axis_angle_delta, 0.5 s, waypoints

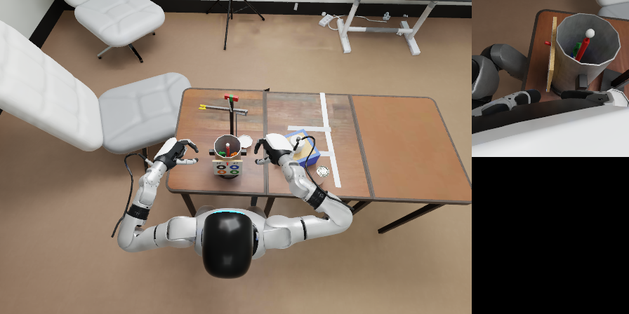R 316 -86 198, -2 67 -74, 99 10 6, 24, tips -19 116 169, -20 152 173, -20 111 95, -39 113 88, -57 125 83. L 315 147 196, 10 -86 -50, 99 9 6, 25, tips 5 116 169, 5 154 172, 13 112 98, 34 115 95, 53 125 92. Camera -173 -20 1067, 49 1 -87, 4 -100 0

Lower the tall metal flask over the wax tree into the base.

right position: 0.2 -0.3 0.1; rotation: -0.19 -0.29 -0.94 1.1; gripper: 3.2; thumb: 0.0 0.1 0.0; index: 0.0 -0.1 0.0; little: 0.0 0.0 0.0
left position: 0.1 0.3 0.0; rotation: 0.11 0.49 0.86 0.7; gripper: 3.2
